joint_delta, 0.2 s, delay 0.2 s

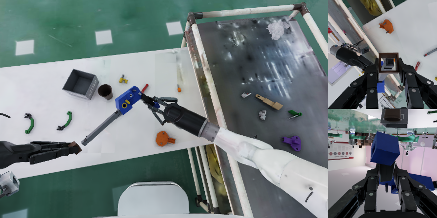R joints 45 -56 -66 54 4 -46 109, 376 29 201, 52 82 -25, -85 52 -7, 23. L joints -33 21 28 -45 41 91 167, 188 267 256, 15 -80 -58, 42 59 -69, 31. Camera 138 0 809, 32 -6 -95, -2 -100 5

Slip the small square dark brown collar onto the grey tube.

R500500500500500500500477 L476524512538521514514469
